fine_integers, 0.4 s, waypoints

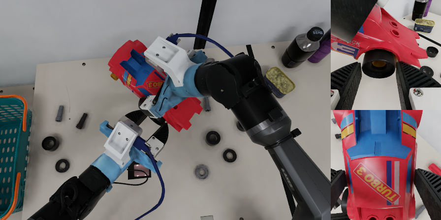R 409 -52 228, 40 44 -81, 73 -68 -1, 95. L 336 -29 173, 67 -63 -39, -69 -73 0, 47. Camera 169 -44 723, 33 -3 -94, -11 -99 -1
40870,-5170,22810,-25316,-11001,-8248,9457,33576,-2909,17335,21639,-8580,14285,4673

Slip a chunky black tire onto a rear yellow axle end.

40863,-5172,22805,-25315,-11000,-8253,5368,33792,-2946,17523,21709,-8484,14329,5522
